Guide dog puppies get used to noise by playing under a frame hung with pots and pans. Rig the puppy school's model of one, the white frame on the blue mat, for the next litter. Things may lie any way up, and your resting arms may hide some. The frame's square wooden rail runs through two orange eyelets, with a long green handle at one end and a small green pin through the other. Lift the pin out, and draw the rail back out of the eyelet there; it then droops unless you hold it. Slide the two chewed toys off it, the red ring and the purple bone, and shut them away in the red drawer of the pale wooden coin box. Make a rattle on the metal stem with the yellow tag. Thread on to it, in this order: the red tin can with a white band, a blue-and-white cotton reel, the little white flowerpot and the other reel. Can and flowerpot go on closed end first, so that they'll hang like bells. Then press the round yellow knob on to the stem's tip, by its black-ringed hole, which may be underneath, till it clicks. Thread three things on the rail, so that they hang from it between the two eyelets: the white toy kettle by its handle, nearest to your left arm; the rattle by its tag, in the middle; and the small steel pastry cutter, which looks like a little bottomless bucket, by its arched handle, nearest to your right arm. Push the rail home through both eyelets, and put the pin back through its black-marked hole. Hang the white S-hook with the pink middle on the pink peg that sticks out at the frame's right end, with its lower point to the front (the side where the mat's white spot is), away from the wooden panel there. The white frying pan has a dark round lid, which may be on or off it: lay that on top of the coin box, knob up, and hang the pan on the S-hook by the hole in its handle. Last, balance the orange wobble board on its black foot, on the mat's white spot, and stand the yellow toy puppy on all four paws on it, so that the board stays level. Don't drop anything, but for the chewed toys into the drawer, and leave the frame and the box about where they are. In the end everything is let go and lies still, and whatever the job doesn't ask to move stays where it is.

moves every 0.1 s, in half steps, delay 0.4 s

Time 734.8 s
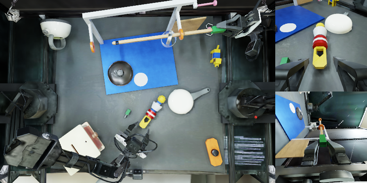C587 R565661317401499485501400501020 L507711226552548571419501558051

L486532509505498507469
L484534507505500507469
L484532507505500507481
L486532509505500507489
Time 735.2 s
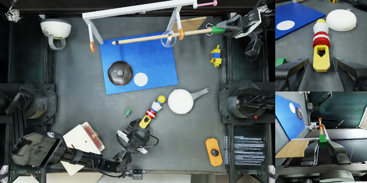C587 R565661317401499485501400501020 L508714227552548571419500559051

L484532507505500507489
L484532507505500507489
L483492511505498507490
L483454511503498507490
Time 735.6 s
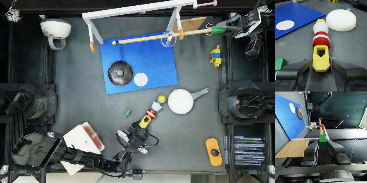C587 R565661317401499485501400501020 L508714227552548571419500559032

L475436521492490500490
L469434530479480493490
L462450541473472492490
L459460548471470494490
L459468548469468493490
L462472545469470491490
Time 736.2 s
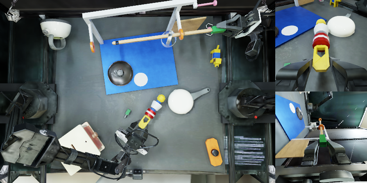C587 R565661317401499485501400501020 L506703229549551570417505555032

L464480545469468491490
L464484543469468493490
L466488542469468493490
L468490542471468492490
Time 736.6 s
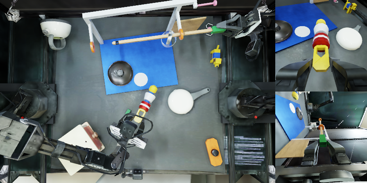C587 R565661317401499485501400501020 L500694237541562567409521536032

L469494540471468492490
L471496541471468492490
L471498539471468492490
L473500539471466494490
